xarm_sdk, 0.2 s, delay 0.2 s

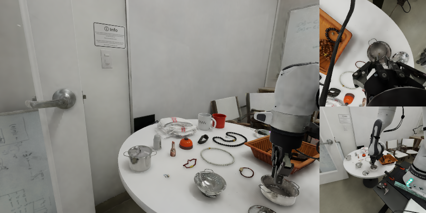R 419 73 68, 0 0 -100, -27 96 0, 23. Camera 430 639 403, 61 -75 -25, -78 -63 1
arm.set_servo_cartesian([418.7, 72.8, 67.6, 180.0, -0.2, -164.3])
arm.set_gripper_position(227)

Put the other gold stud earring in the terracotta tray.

arm.set_servo_cartesian([417.6, 70.8, 42.2, 179.9, -0.3, -164.2])
arm.set_gripper_position(230)
